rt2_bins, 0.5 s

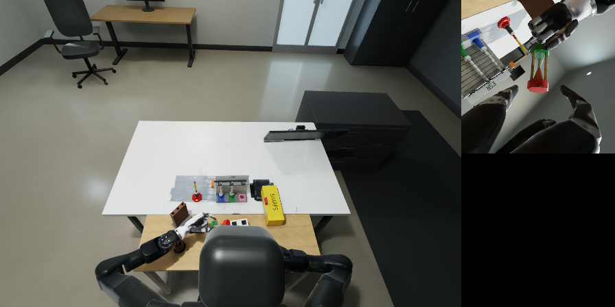R 311 20 231, 73 67 -13, -48 64 60, 55, tips 4 88 179, 5 159 194, -8 97 125, -27 96 127, -46 98 126. L 361 100 197, -21 -90 38, 97 -24 -4, 34, tips 37 95 157, 40 152 167, 39 104 106, 57 107 99, 74 111 95. Camera -47 37 1144, 66 0 -75, 3 -100 3

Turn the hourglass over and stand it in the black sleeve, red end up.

0 138 137 136 159 100 79 93 128 128 128 128 128 128 128 128 128 128 128 128 128 128 128 132 131 129 108 149 156 190 128 128 128 128 128 128 128 128 128 128 128 128 128 128 128
